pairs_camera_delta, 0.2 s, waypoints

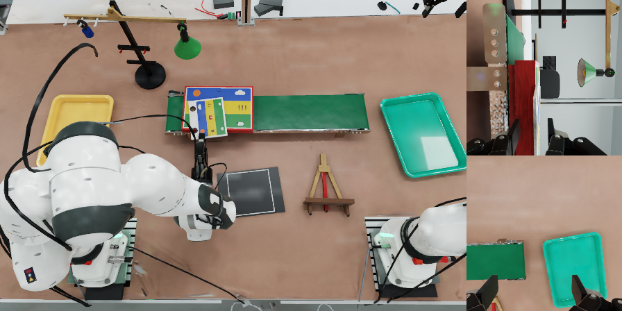R 587 -396 787, 3 36 93, 100 3 -4, 88. L -111 -62 1006, -1 -95 32, -3 -32 -95, 36. Camera 1042, -3 -32 -95

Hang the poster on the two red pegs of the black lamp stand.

R: grip=-1 | L: position x=+2 y=-12 z=+2 rotation rx=-0.1 ry=-0.1 rz=-0.5 grip=-1
